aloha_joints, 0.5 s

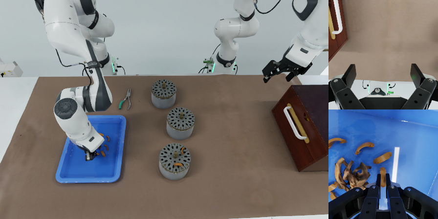R joints -2 28 8 -102 -5 130 -90, 652 -348 27, -1 0 -100, 99 14 -1, 10. L joints -2 -1 -3 -94 -1 86 -4, 518 393 330, -14 0 -99, 4 -100 0, 88. Camera 1037 -77 865, -59 5 -80, 5 100 3
[-0.043, -0.017, -0.058, -1.641, -0.013, 1.497, -0.075, 1.00, -0.042, 0.486, 0.139, -1.781, -0.080, 2.272, -1.567, 0.11]

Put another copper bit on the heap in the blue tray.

[-0.043, -0.017, -0.058, -1.641, -0.013, 1.497, -0.075, 1.00, -0.044, 0.436, 0.145, -1.757, -0.064, 2.205, -1.559, 0.26]
